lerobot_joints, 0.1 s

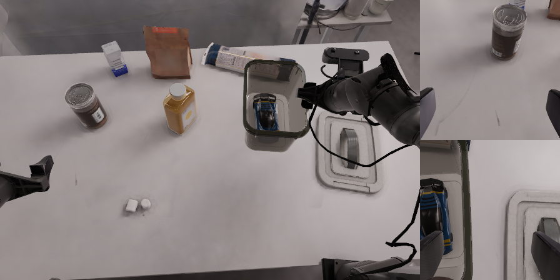R joints 24 88 -63 -15 45 30, 374 -290 186, 49 -11 -87, -23 -97 -1, 79. L joints 44 54 -29 -62 46 83, 262 365 203, 82 -5 -57, -6 -100 0, 98. Camera -1 9 739, 47 -4 -88, -8 -100 0
{"right_j1.pos": 24.4, "right_j2.pos": 87.8, "right_j3.pos": -63.2, "right_j4.pos": -15.5, "right_j5.pos": 45.0, "right_j6.pos": 30.4, "right_grip.pos": 79, "left_j1.pos": 44.1, "left_j2.pos": 54.3, "left_j3.pos": -29.4, "left_j4.pos": -62.0, "left_j5.pos": 46.0, "left_j6.pos": 83.1, "left_grip.pos": 98}

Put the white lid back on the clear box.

{"right_j1.pos": 12.8, "right_j2.pos": 82.6, "right_j3.pos": -51.2, "right_j4.pos": -10.0, "right_j5.pos": 36.2, "right_j6.pos": 17.9, "right_grip.pos": 80, "left_j1.pos": 44.1, "left_j2.pos": 54.3, "left_j3.pos": -29.4, "left_j4.pos": -62.0, "left_j5.pos": 46.0, "left_j6.pos": 83.1, "left_grip.pos": 99}
